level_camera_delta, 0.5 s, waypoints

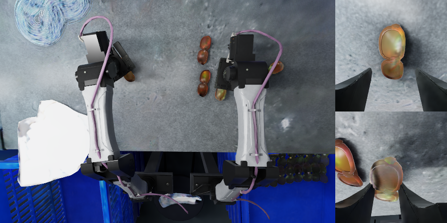R 155 716 -21, 0 100 0, 98 0 -17, 34. L -220 715 34, -13 97 20, 84 -1 55, 66. Camera 761, -7 98 -17, 100 7 0

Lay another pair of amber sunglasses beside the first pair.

R495525501498500500466 L496536501498500500499
